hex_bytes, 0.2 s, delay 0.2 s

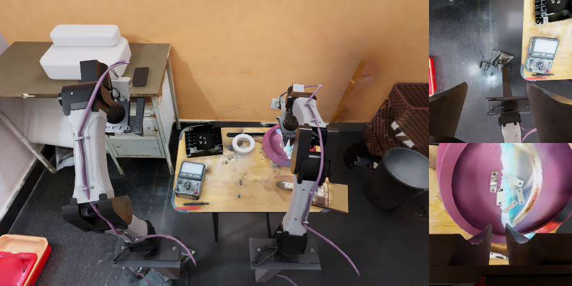R 271 832 569, 3 98 17, 100 -4 8, 20. L -284 593 457, 2 88 48, 100 1 -5, 87. Camera 905, -2 82 57, 100 3 0

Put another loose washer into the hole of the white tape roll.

69058B7D285C7A9577C6D800800800800800800000
